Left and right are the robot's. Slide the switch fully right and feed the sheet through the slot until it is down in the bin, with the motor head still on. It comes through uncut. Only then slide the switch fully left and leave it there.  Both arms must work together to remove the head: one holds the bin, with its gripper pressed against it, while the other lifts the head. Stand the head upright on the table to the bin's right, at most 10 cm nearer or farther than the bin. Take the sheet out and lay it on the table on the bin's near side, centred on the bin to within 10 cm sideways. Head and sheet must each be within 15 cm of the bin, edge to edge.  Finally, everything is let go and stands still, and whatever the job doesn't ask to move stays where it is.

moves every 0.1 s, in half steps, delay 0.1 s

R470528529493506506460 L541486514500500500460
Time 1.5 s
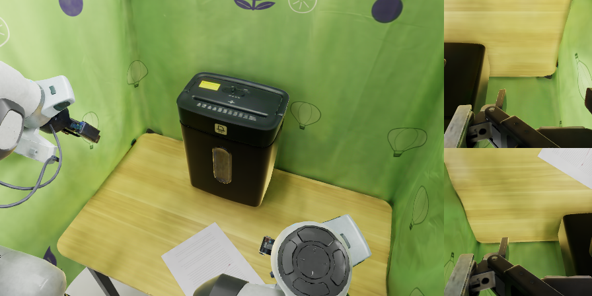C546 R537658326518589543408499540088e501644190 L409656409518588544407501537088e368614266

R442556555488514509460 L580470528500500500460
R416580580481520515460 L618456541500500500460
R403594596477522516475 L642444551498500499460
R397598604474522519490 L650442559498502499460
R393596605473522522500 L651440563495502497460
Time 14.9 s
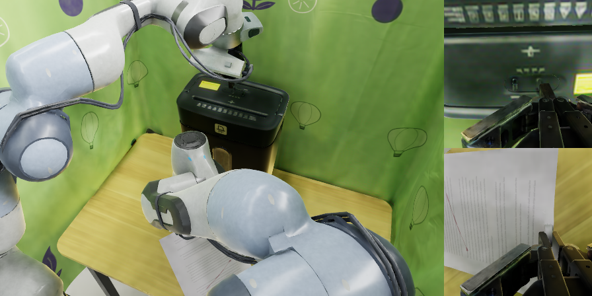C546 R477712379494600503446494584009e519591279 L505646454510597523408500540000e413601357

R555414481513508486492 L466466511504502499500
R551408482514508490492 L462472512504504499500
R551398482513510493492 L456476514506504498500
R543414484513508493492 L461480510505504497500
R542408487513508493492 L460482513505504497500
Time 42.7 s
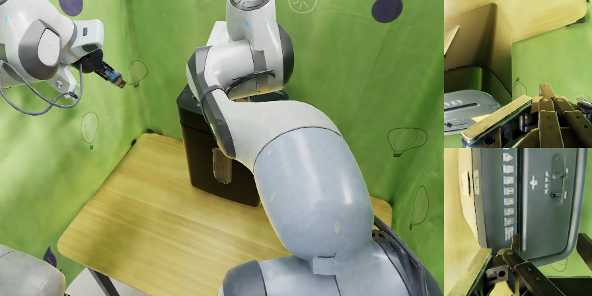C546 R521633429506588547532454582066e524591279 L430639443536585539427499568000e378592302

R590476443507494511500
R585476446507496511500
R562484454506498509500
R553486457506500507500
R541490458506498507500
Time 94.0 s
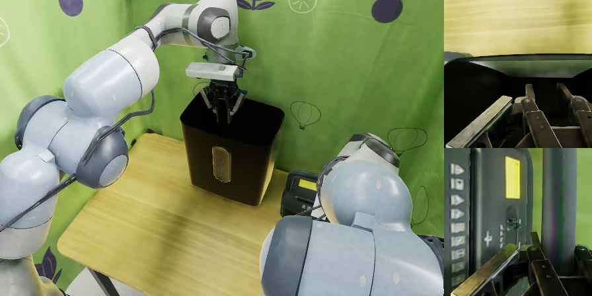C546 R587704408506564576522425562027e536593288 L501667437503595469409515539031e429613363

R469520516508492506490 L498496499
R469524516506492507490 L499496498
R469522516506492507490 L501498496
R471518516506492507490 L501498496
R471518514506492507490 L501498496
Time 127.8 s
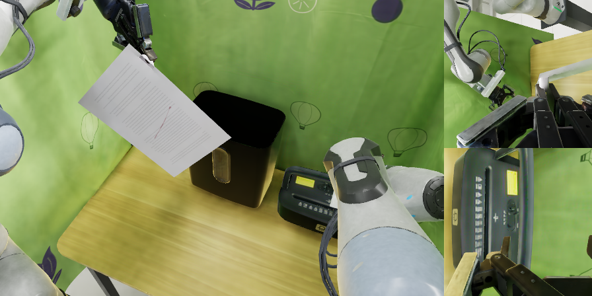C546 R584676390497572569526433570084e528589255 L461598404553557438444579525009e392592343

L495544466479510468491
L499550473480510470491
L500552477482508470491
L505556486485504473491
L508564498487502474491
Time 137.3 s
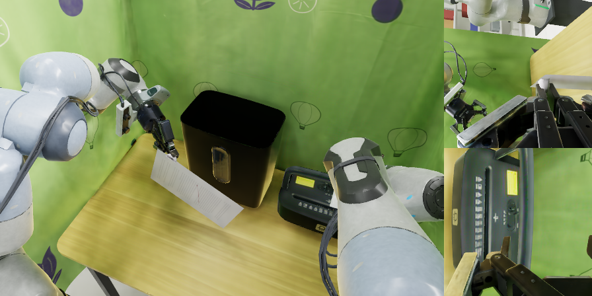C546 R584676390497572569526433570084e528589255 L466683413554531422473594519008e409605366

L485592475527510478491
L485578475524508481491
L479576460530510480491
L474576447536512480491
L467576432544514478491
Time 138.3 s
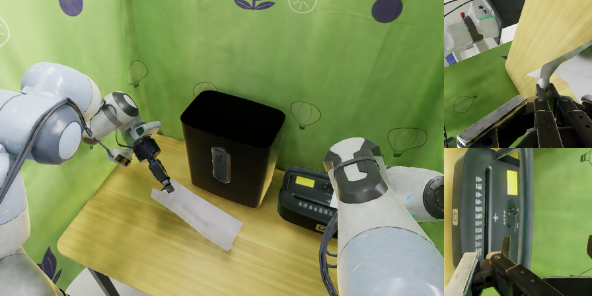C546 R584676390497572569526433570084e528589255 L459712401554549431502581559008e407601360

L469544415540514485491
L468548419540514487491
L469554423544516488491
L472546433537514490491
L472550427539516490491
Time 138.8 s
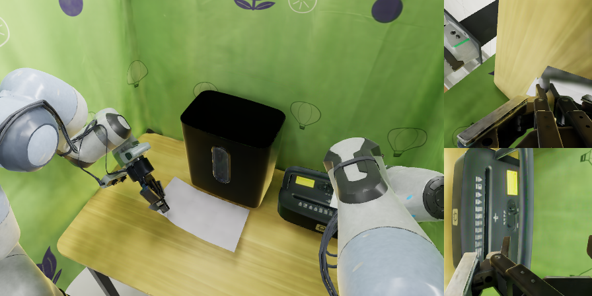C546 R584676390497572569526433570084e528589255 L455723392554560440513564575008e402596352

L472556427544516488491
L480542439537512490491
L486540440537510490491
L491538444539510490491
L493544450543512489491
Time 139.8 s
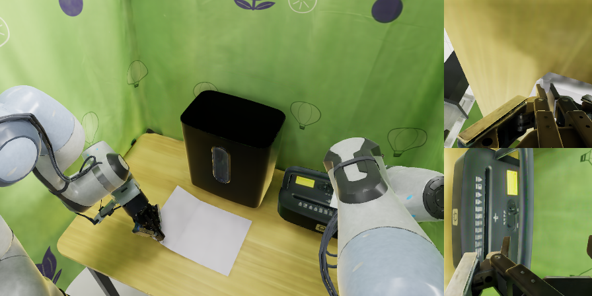C546 R584676390497572569526433570084e528589255 L451743381551577462530525592008e401593344

L486528462532512498491
L483514467520508499491
L482504472513506501491
L483500474511504501491
L482500472509504502527
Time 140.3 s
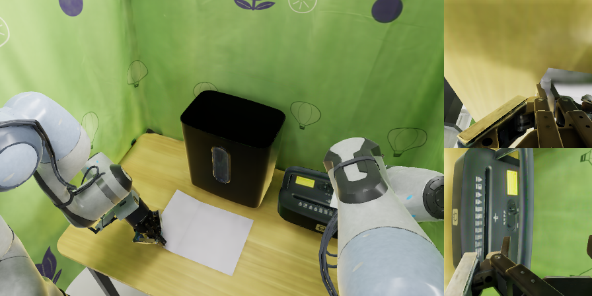C546 R584676390497572569526433570084e528589255 L452747380551580469534514593008e402593343

L482500472509504502527
L483498474506502500527
L490496478504500499517
L496492486
L501490498
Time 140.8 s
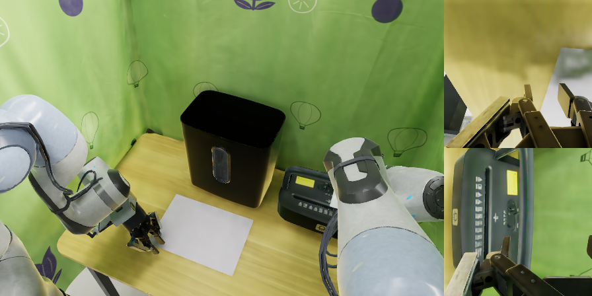C546 R584676390497572569526433570084e528589255 L449748376550582471535511593035e400592341

L505494503
L503498505
L501502504
L501504504
L501504504
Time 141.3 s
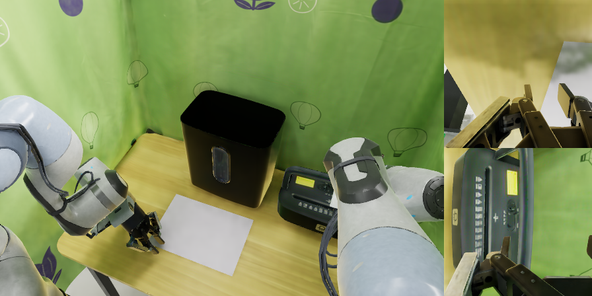C546 R584676390497572569526433570084e528589255 L450746376551581472535510593035e397591338

L501504504
L497478511
L491450519
L486416535501502502540
L484386548504502501540
L485362562508500500540
L484348566513500501539e402492379
L481346567513500503527e419500381
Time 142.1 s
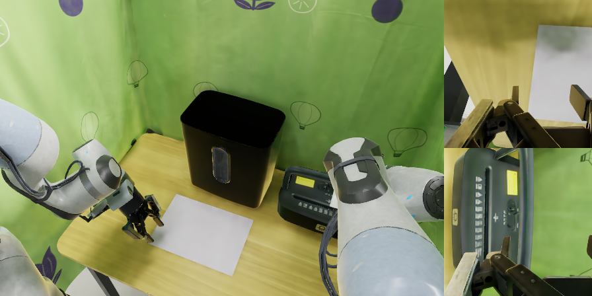C546 R584676390497572569526433570084e528589255 L449730385548584474536508593073e386589328

L477348568514502507515
L473354569513504509500
L473358571513504511500
L476404550507502513500
L479446528503502512500
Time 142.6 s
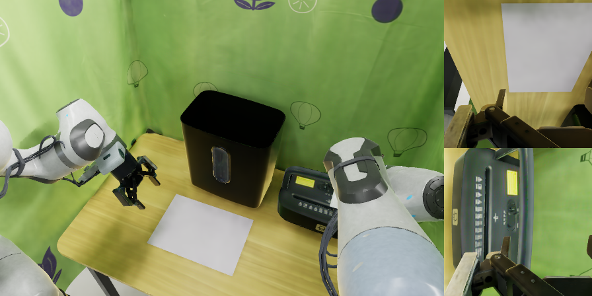C546 R584676390497572569526433570084e528589255 L447703398548586483536498593087e376590313

L480484510499502511500
L478502502497502511500
L478504502497502511500
L478504502497502511500
L482502503496502507500
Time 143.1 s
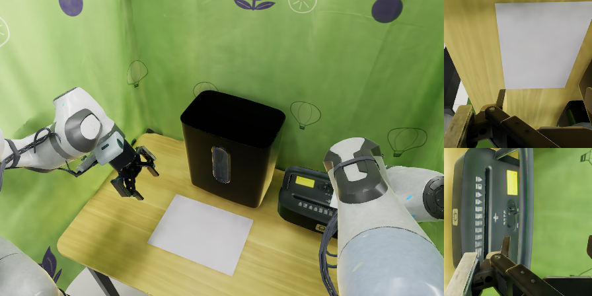C546 R584676390497572569526433570084e528589255 L446701399546587484537498593087e375590310

L489500505
L495500505
L500502506
L501504504
L503504503
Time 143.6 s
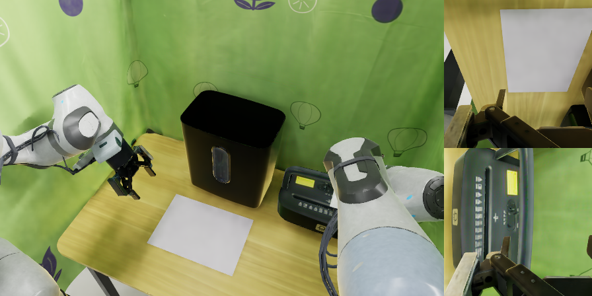C546 R584676390497572569526433570084e528589255 L445700399544588483537500593087e375590310

L502504501
L502504501
hold
hold
hold
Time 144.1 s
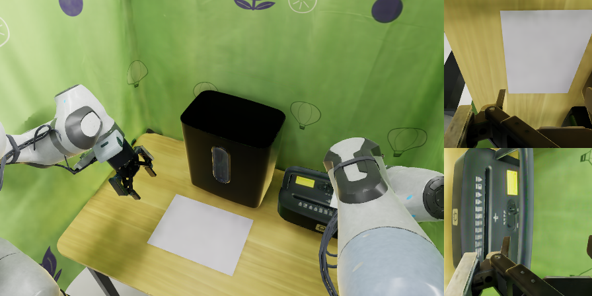C546 R584676390497572569526433570084e528589255 L445701399544588482537501593087e376590311

hold
hold
hold
hold
hold
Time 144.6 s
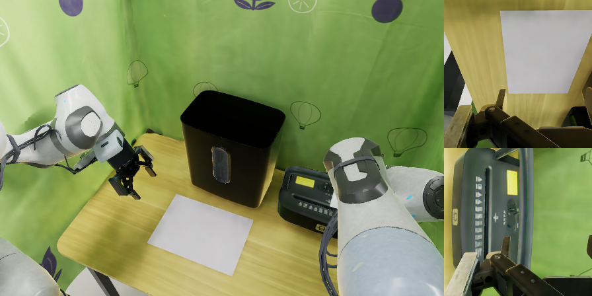C546 R584676390497572569526433570084e528589255 L445701399544588482537501593087e376590311

hold
hold
hold
hold
hold
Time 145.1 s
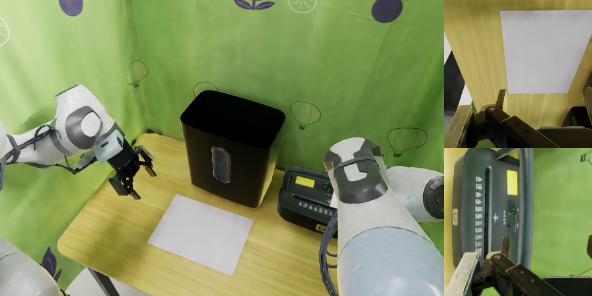C546 R584676390497572569526433570084e528589255 L445701399544588482537501593087e376590311

hold
hold
hold
hold
hold
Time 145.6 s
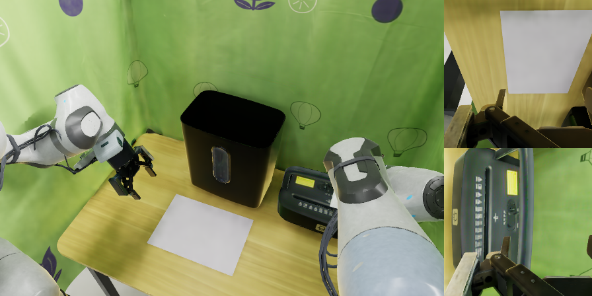C546 R584676390497572569526433570084e528589255 L445701399544588482537501593087e376590311

done
